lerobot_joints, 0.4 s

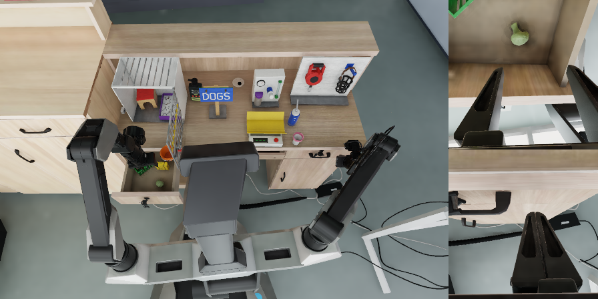R joints -45 155 -50 -61 32 -27, 336 -585 -41, 71 -7 -70, -9 -100 0, 0. L joints -6 130 -58 5 -4 -8, 339 272 41, 10 -12 -99, 4 -99 12, 57. Camera -109 -16 997, 46 -3 -89, -10 -100 -2
{"right_j1.pos": -45.1, "right_j2.pos": 155.2, "right_j3.pos": -50.1, "right_j4.pos": -60.7, "right_j5.pos": 31.7, "right_j6.pos": -27.2, "right_grip.pos": 0, "left_j1.pos": -6.0, "left_j2.pos": 129.7, "left_j3.pos": -58.2, "left_j4.pos": 5.2, "left_j5.pos": -4.3, "left_j6.pos": -8.3, "left_grip.pos": 54}

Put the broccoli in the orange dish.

{"right_j1.pos": -45.1, "right_j2.pos": 155.2, "right_j3.pos": -50.1, "right_j4.pos": -60.7, "right_j5.pos": 31.7, "right_j6.pos": -27.2, "right_grip.pos": 0, "left_j1.pos": -4.3, "left_j2.pos": 136.9, "left_j3.pos": -53.9, "left_j4.pos": -4.2, "left_j5.pos": -6.6, "left_j6.pos": -11.1, "left_grip.pos": 55}
